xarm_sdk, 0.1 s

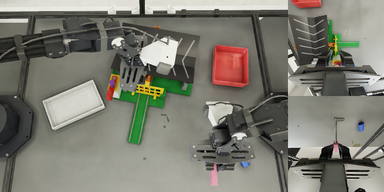R -139 -188 105, -37 0 -93, -2 -100 0, 15. L 113 2 145, -7 -28 -96, -98 21 1, 29. Camera -146 -1 780, 30 0 -95, -1 -100 0
right.set_servo_cartesian([-139.2, -188.2, 104.7, 179.7, 21.6, -1.1])
right.set_gripper_position(211)
left.set_servo_cartesian([112.6, 1.9, 144.7, 179.1, -16.9, -101.6])
left.set_gripper_position(398)

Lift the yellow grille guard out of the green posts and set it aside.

right.set_servo_cartesian([-139.2, -185.1, 108.8, 180.7, 21.8, -1.3])
right.set_gripper_position(0)
left.set_servo_cartesian([109.6, 0.1, 148.5, 179.6, -17.4, -102.0])
left.set_gripper_position(405)
